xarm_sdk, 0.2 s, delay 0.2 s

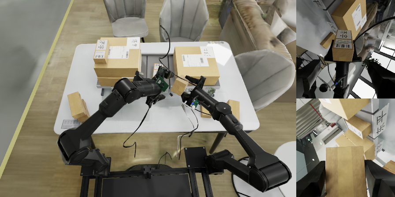R 317 -132 295, 81 53 -26, -50 38 -78, 60. L 240 -28 397, 46 -66 -60, 50 -36 79, 83. Camera -136 49 954, 50 0 -87, -1 -100 -1
right.set_servo_cartesian([316.7, -131.8, 294.9, -108.7, 34.8, -67.7])
right.set_gripper_position(608)
left.set_servo_cartesian([240.5, -28.2, 397.1, 127.1, 9.7, 42.1])
left.set_gripper_position(845)

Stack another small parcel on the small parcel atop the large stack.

right.set_servo_cartesian([311.3, -123.3, 303.9, -107.2, 35.5, -64.3])
right.set_gripper_position(500)
left.set_servo_cartesian([244.8, -33.6, 385.9, 128.7, 9.1, 42.3])
left.set_gripper_position(850)
